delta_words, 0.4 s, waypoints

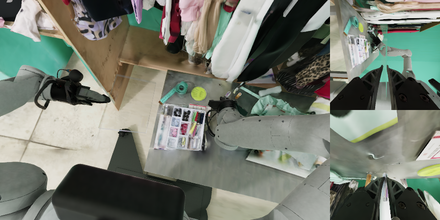R 261 755 317, 22 67 71, -95 -1 30, 9. L -185 566 233, 98 7 -19, 7 -100 -1, 14. Camera 767, 0 94 33, 100 0 0

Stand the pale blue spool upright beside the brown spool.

R right 2 down 4 away 1 tipaway 0 close 4 L right 0 close 14
